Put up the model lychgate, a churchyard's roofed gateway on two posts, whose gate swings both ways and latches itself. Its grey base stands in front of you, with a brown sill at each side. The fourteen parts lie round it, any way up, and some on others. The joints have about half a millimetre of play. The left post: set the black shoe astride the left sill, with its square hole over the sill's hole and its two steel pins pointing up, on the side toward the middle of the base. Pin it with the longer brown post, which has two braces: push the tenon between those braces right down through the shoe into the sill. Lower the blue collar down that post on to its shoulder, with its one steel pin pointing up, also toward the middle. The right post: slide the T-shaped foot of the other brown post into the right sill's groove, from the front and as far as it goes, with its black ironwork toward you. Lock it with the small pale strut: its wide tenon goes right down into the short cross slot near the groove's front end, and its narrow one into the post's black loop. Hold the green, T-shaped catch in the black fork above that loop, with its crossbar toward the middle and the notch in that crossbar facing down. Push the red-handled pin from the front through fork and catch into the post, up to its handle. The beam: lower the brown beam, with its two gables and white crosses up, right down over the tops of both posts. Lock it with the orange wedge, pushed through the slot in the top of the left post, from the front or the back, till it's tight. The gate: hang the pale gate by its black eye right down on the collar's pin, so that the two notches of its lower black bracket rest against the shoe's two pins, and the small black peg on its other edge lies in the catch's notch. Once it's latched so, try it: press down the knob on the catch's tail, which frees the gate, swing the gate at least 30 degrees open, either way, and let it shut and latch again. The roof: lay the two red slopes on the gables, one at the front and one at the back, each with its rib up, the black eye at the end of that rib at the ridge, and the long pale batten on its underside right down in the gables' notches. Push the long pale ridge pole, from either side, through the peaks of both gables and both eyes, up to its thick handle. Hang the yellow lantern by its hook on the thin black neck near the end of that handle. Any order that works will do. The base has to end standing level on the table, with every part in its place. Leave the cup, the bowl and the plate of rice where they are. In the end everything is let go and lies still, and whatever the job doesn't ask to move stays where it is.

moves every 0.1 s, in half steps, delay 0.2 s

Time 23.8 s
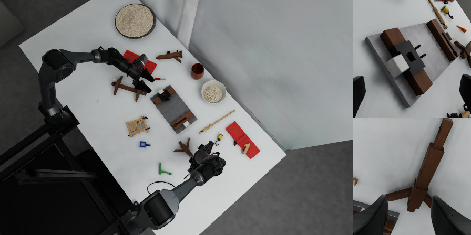C576 R524767275479593530436510424045 L472765360574551456495439421100

R487530494503512518500
R488528495503512515500
R488526495501510514500
R490526497501510511500
R491526495501510511500
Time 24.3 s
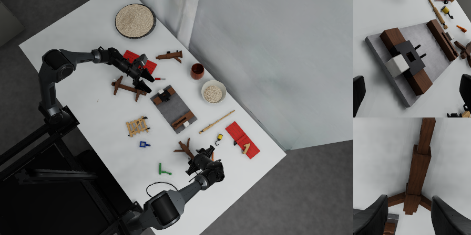C576 R522772273470589535428504431045 L472765360574551456495439421100

R491526495501510511500
R494522495501508508500
R495516496501506506500
R498512496502504504500
R498510496
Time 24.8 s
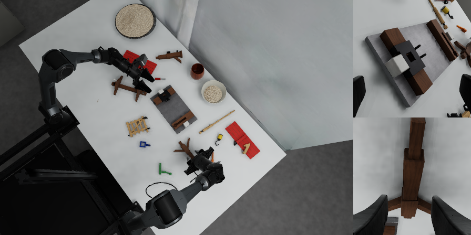C576 R520775273467587537425500434045 L472765360574551456495439421100

R497510495
R497510495
R498508496
R500504497
hold
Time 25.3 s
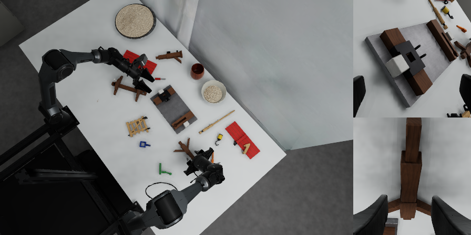C576 R520776273467586538424500435045 L472765360574551456495439421100

hold
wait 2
R496510507497500500500
R495518512
R495516512
R494514511
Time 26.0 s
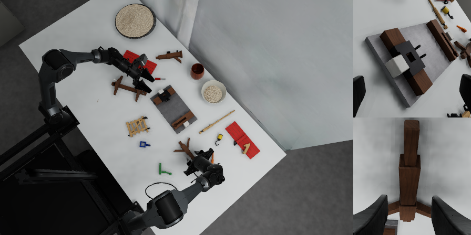C576 R520777273467586538424499435045 L472765360574551456495439421100

R493514512
R494510511
R492512509
R491512511
R490512509
